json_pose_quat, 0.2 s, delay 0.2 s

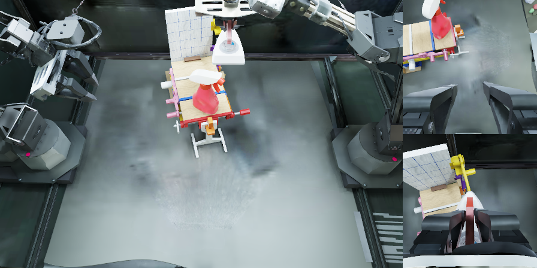R 187 -49 333, 49 -3 -87, -3 -100 3, 10. L -5 247 317, 1 -60 -80, -100 -1 0, 34. Camera -428 0 810, 54 2 -84, 2 -100 -1
{"right": {"position": [0.187, -0.049, 0.333], "rotation": [0.016, 0.968, -0.009, 0.251], "gripper": 0.010}, "left": {"position": [-0.005, 0.247, 0.317], "rotation": [0.223, 0.673, -0.668, 0.225], "gripper": 0.034}}

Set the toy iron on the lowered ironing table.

{"right": {"position": [0.223, -0.018, 0.311], "rotation": [0.002, 0.966, -0.013, 0.257], "gripper": 0.000}, "left": {"position": [-0.005, 0.248, 0.316], "rotation": [0.223, 0.674, -0.668, 0.224], "gripper": 0.035}}
